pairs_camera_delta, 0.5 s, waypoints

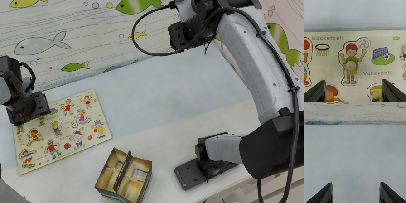R 79 -165 637, -23 0 97, 91 -34 22, 51. L -369 42 749, -10 31 95, 91 -36 21, 59. Camera 709, 0 -53 -85

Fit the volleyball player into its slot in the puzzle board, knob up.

R: position x=+0 y=+1 z=+0 rotation rx=+0.0 ry=-0.3 rz=+0.2 grip=-1 | L: position x=+60 y=-10 z=-69 rotation rx=+7.6 ry=-4.9 rz=+1.9 grip=+1
